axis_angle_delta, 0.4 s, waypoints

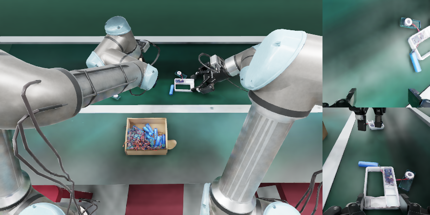R 570 -144 12, 1 74 -67, 100 -4 -3, 63. L 555 65 44, -7 -26 -96, -51 -82 25, 87. Camera -2 5 869, 47 -1 -88, 0 -100 0

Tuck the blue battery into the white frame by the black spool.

right position: 0.0 0.0 0.0; gripper: 5.0
left position: -1.8 -7.7 -0.4; rotation: 0.55 -0.08 0.83 20.7; gripper: 8.8
